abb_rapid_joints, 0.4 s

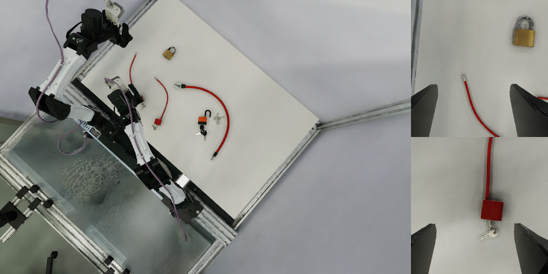R joints 70 123 103 -22 1 -1, 202 227 136, 28 68 -68, 93 -36 3, 72. L joints 14 87 82 -35 7 5, 406 391 265, 78 8 -62, 10 -99 0, 67. Camera 235 -235 1277, 6 5 -100, 66 -75 0
T_ROB_R: MoveAbsJ [70.0,122.8,102.7,-22.4,1.4,-0.6], vmax, fine, tool0;
T_ROB_R: g_MoveTo 71.8;
T_ROB_L: MoveAbsJ [14.0,86.9,81.9,-34.9,6.9,4.8], vmax, fine, tool0;
T_ROB_L: g_MoveTo 67.0;

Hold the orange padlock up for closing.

T_ROB_R: MoveAbsJ [56.0,114.0,93.6,-39.4,0.7,0.7], vmax, fine, tool0;
T_ROB_R: g_MoveTo 75.9;
T_ROB_L: g_MoveTo 67.6;
